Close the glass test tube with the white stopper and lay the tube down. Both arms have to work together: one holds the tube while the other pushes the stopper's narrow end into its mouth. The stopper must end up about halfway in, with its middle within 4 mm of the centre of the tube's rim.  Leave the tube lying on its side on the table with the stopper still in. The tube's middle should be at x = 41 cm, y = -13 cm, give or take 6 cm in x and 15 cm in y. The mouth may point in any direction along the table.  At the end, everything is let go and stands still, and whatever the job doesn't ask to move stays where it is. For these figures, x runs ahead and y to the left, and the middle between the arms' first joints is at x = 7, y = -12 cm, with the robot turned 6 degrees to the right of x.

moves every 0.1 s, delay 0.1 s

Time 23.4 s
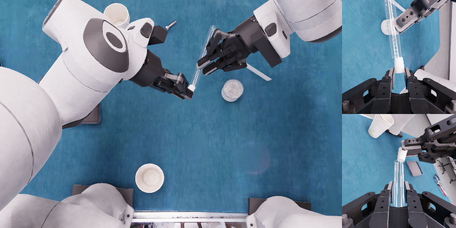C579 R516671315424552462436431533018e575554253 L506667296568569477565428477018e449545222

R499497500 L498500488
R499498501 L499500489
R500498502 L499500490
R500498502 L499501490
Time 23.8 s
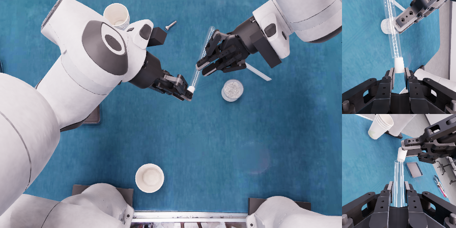C579 R516671314424552461436431533018e575554253 L506667295568569477565428477018e448545221

R500498502 L499501491
R500498502 L499501491
R500499502 L499501491
R500499502 L499501491
R501501502 L499501491
R503503503 L499501492
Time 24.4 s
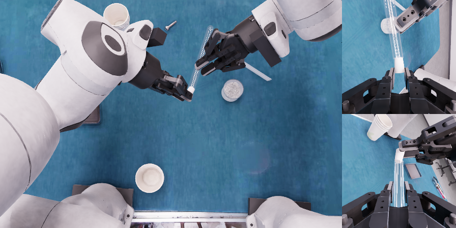C579 R515670314423551460437430533018e575554253 L506667295568569477565428477018e448545221

R503504502 L500500493
R504504503 L500499495
R504504503 L501498497
R504504503 L501498499
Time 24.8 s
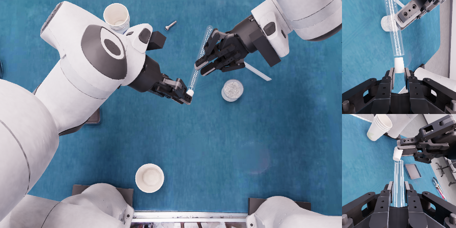C579 R515670314423551460437430533018e575554253 L505667293568569476566428477018e448545219

R504504503
R503504503
R502503502 L502501501
R501503500 L502501501
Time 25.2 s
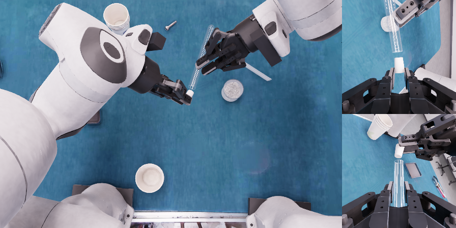C579 R516670315423551461437430533018e575554253 L505667293568570478566429476018e448545217

R501502499
R501502499
R500501498
R500501498
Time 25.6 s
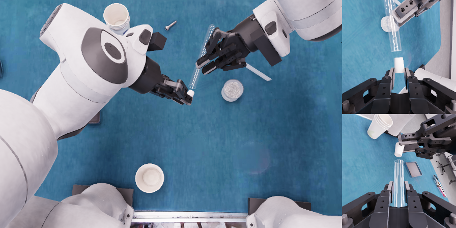C579 R516671315423552462436430533018e575554253 L506667293568570478566429477018e448545217

hold
hold
hold
hold
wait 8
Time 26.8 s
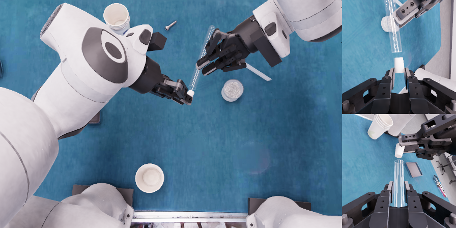C579 R516671314424552462436431533018e575554253 L506667293568570478566429477018e448545218

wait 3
L500500499496496503490
L501500500492492507490
L501499500489490509490
L501499500489490510490
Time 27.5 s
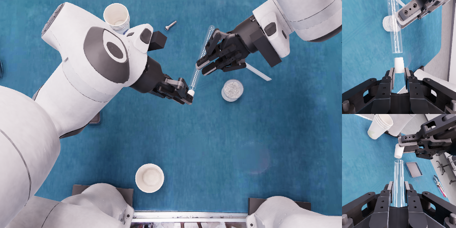C579 R516671315424552462436431533018e575554253 L506667293567571478569429484018e448545218

L499500502492493508490
L497501503496496506490
L496501504498498504490
L495502504499499503490
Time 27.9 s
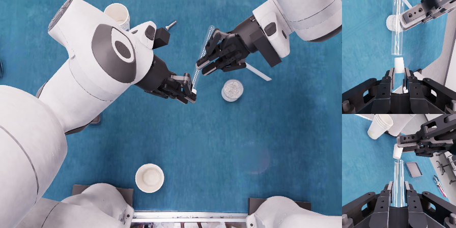C579 R516671314424552462436431533018e575554253 L508666294565572477573432494018e449545218

L495502503499500503490
L496503503499500503490
L496502503499500503490
L496502503499501503490
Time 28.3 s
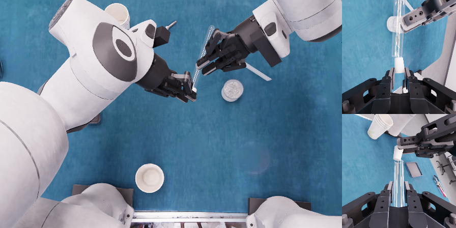C579 R516671315424552462436431533018e575554253 L508667295565573478574433495018e449545219

L496502503
L496502503
L495502503
L495502502
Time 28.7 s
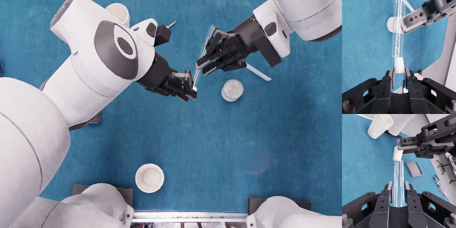C579 R516671315424552462436431533018e575554253 L508667295565573477574433495018e449545220

L495501502
L495501502
L495501502
L495501502
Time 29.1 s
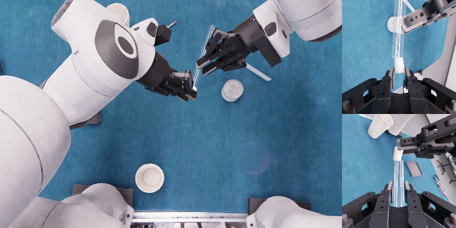C579 R516671315424552462436431533018e575554253 L508667295564573477574433494018e449545220

L496501502
L497500501
L498500501
hold
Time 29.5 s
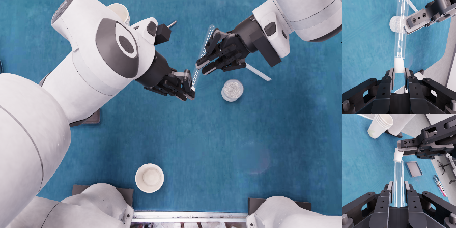C579 R516671315424552462436430533018e575554253 L507667296563574476576435495018e449545221

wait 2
L500498500
L500497501
L500497501
L500496502
L500496502
L501495503
L501495504
L501496504
L500497503
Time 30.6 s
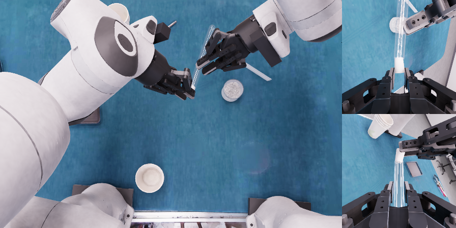C579 R516671315424552462436430533018e575554253 L507667296563574476575435495018e449545221

L500498502
L500498502
L500498502
L500498502
L500498502
L500498502
L500499503
L500498503
L500497503
L501498504
L501498505502500500490
L501500506504499499490
L502501506506498498490
L501501506506498498490
L501501506506499498490
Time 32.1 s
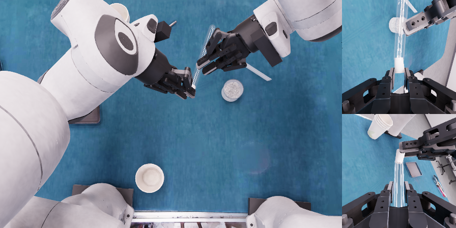C579 R516670315423552462436430533018e575554253 L508666297563574476575435495018e449545221

R499502499 L501501506506499498490
R499502499 L501501505506499498490
R499502499 L501501505506498498490
R499502499 L501501505506498498490
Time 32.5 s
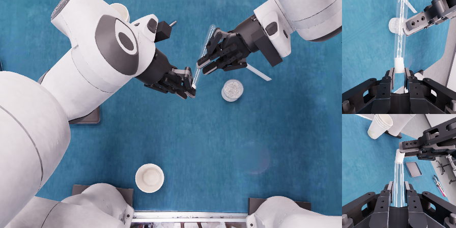C579 R516670315423552462436430533018e575554253 L508666297563574476575434494018e450545221

R499502499 L500501505505498498490
R498502499 L500501505505499499490
R498502499 L500501505505499499490
R498502499 L501502506508498498490
R498502499 L501503506511498497490
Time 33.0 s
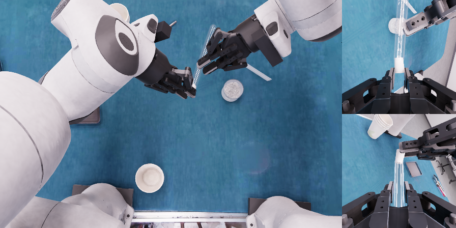C579 R516670315423552462436430533018e575554253 L508666297563574477575434494018e450545220

R498502499 L501504506514497496490
R497502498 L501505506515496496490
R496502497 L500505506515496497490
R496502497 L500505506515496497490
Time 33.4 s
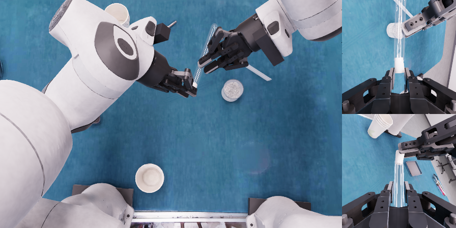C579 R517670315423552463437430534018e575554253 L509667298566573483573432490018e449545219

R495502496 L500505506515496498490
R495502496 L500505506514496498490
R495502497 L499505505512497499490
R495502496 L499504505510498499490
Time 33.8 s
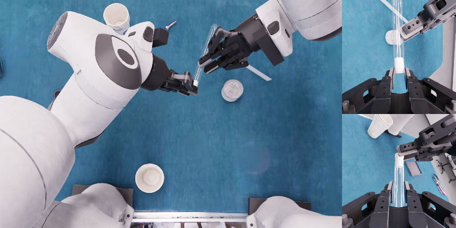C579 R517670316423552463437430534018e575554253 L509668299568573492571431485018e449545217

R495502496 L499504505508498500490
R495502496 L499504505506498500490
R495502496 L498503505506498501490
R495502496 L498503505505498501490
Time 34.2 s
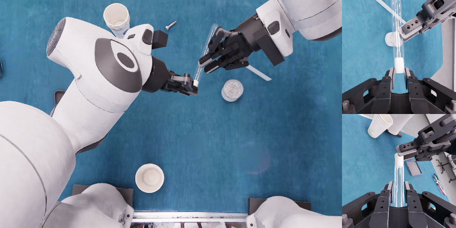C579 R517670316423552463437430534018e575554253 L509668299569572494571431484018e449545216

R495502496 L498503505505498501490
R494502496 L498503505505498500490
R494502496 L498503505505498500490
R494502496 L498503505505498500490
R494502496 L499502502503499500525
R494502496 L500500500500500500525
R494502496 L500500499500500500525
R497503500 L500501496500500500516
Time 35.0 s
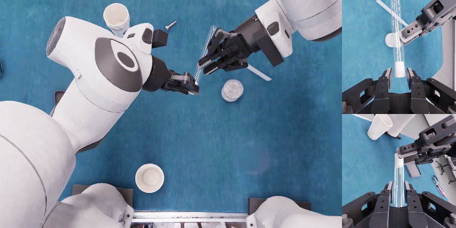C579 R516670314423551461437430534018e575554253 L509668300569572495571431483031e449545216

R500503505 L495501486499501500507
R502503507 L492500477
R498510501502499493490 L481493464
R494518495502497488490 L471485451
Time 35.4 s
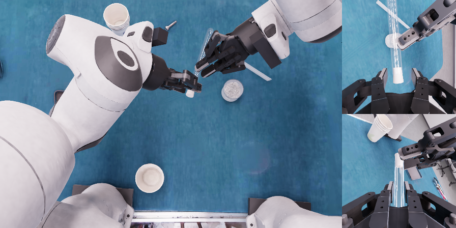C579 R515670313424551460436430533018e574554253 L509667300568573494571432483043e448546213

R487532482502492478490 L460476448
R480542472501489470490 L454469449
R478548468502487465490 L453468456
R479549470502487463490 L453471464e564552410
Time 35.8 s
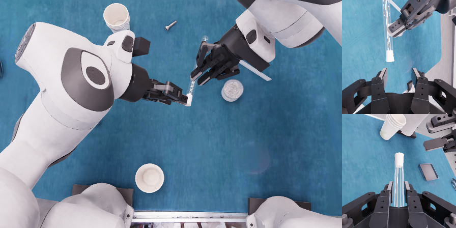C579 R512679308439565455421444526018e570554253 L499660290569572492570431484043e448550197

R484548477503488464490 L459480472503498502500e554544436
R489548484502489465490 L469487478503499501500
R493546492502491469490 L485495481
R495543498502492473490 L496501483
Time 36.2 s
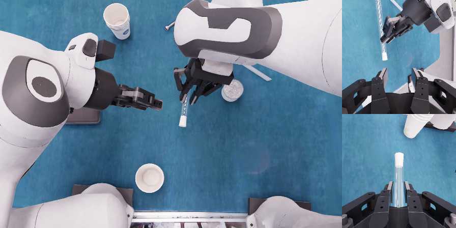C579 R507692298475583450403477511018e562555254 L486651286568573495572432485043e463560180

R496540505501495480490 L502505485
R496539508501498486490 L503506486
R497533510501500492490e478520522 L503506487e505506494
R498528511501501496490e480517516 L503505489e506506494
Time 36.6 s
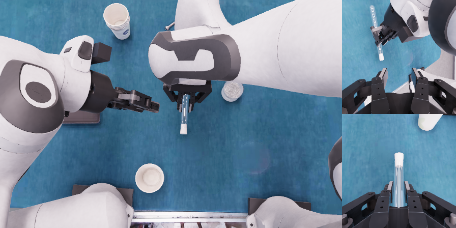C579 R506701295496586450400497503018e557560260 L485651284568573495572432485043e465562177

R498521511 L502503493
R496514509 L501501498
R495509508
R495507508 L501499502
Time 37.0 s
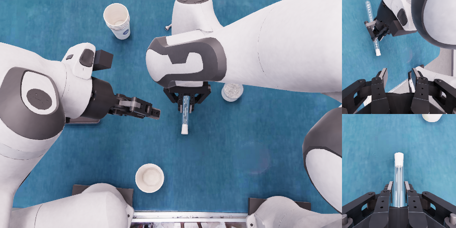C579 R507706296499586450400501503018e553562262 L486652281569572494571431484043e465563176

R495506508 L501499502
R495506507 L501500502
R495506505
R496505503
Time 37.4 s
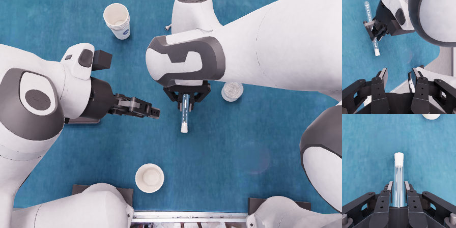C579 R507707297499587451400500503018e553563263 L486652282569572495571431483043e466564175

R497503501
R498502501
R499502500
hold
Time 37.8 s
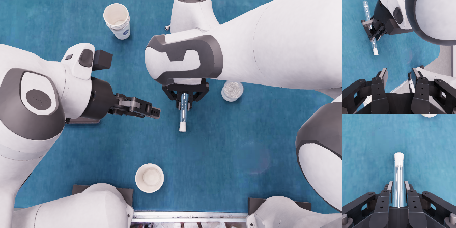C579 R506707298498587451400500504018e552563263 L486652282569572495571431483043e466564175

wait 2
R500501499499500500522
R500501499499500500522
R501498499499500500522
R501494500500500500513
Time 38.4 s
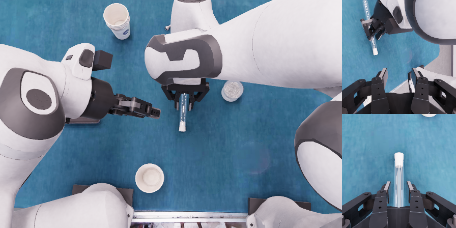C579 R506708298498587450400500504032e552564264 L486652282569572494571431483043e466563176

R501480501e496489483
R501467501e498483475
R501451499
R501437496
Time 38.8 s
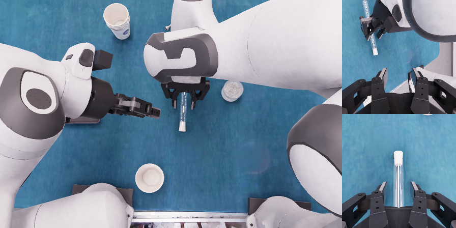C579 R505707299498587451400500505040e551563262 L486652282569572494570431483043e466563176

R503437495
R505442494
R507458492
R507473491
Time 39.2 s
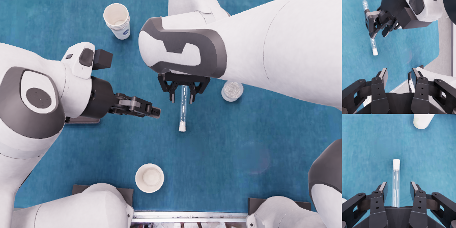C579 R504693300497587451400499504040e552558255 L486652282569572494570431483043e466563176

R508484490
R508489489
R508489489
R507489489
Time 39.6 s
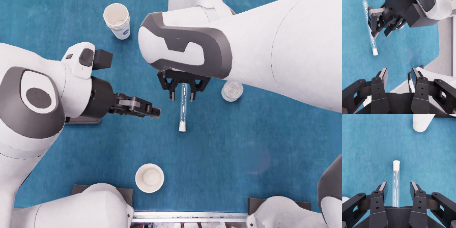C579 R504690300497587451400499503040e553557253 L486652282569572494570431483043e466563176

R506489491
R505491494
R504493497
R502497499
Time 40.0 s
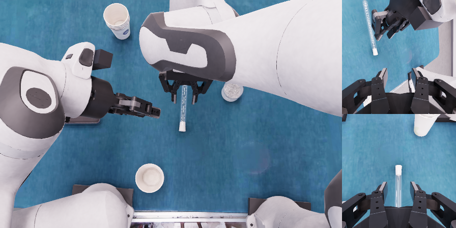C579 R505688298498587450400500504040e554556251 L486652282569572494570431483043e466563176

hold
R500502501
R500503501
R500502501
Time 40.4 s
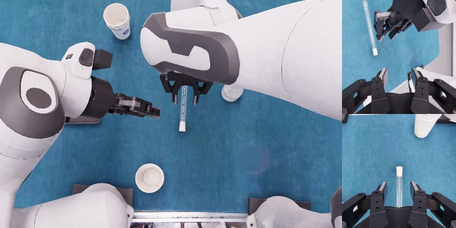C579 R506687297498587450400500504040e555555250 L486652282569572494570431483043e466563176

R500502502
R499502502
R499502502
R499502502
R499502502
R499502502
R499502502
R499502502
R499501502
R499501502
R498500502
R499500502
hold
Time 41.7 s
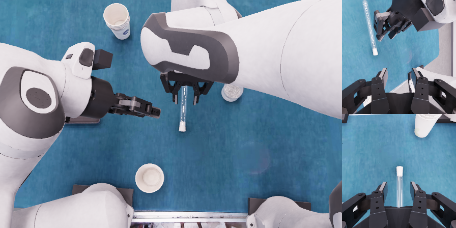C579 R506688297498587450400500504040e555555251 L486652282569572494570431483043e466563176

hold
hold
hold
hold
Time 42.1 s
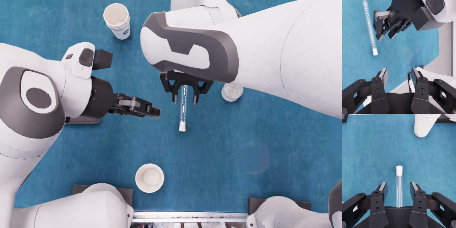C579 R506688298498587450400500504040e555555251 L486652282569572494570431483043e466563176

hold
hold
hold
hold
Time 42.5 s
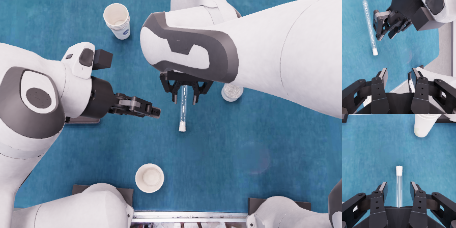C579 R506688298498587450400500504040e555555251 L486652282569572494570431483043e466563176

hold
hold
hold
hold
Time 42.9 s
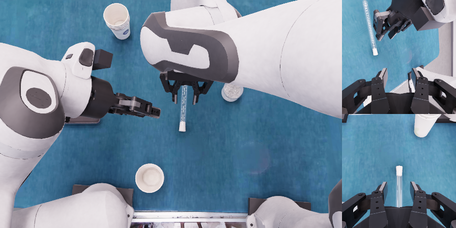C579 R506688298498587450400500504040e555555251 L486652282569572494570431483043e466563176

done
